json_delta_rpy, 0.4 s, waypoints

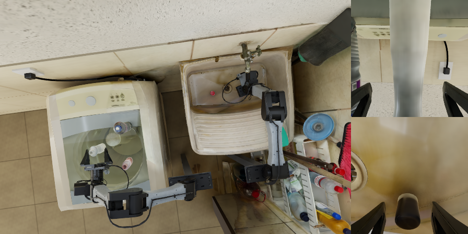R 455 -230 -142, 14 -3 -99, 25 -97 6, 57. L 216 619 193, 98 -5 -20, 5 100 -4, 89. Camera 287 228 1379, 4 -1 -100, -14 -99 0

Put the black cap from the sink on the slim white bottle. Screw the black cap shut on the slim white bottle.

{"right": {"position": {"x": 0.2, "y": -0.1, "z": 0.1}, "grip": 0.59}, "left": {"position": {"x": 2.2, "y": 1.2, "z": 6.9}, "rotation": {"roll": 1.2, "pitch": -0.1, "yaw": -0.5}, "grip": 0.90}}
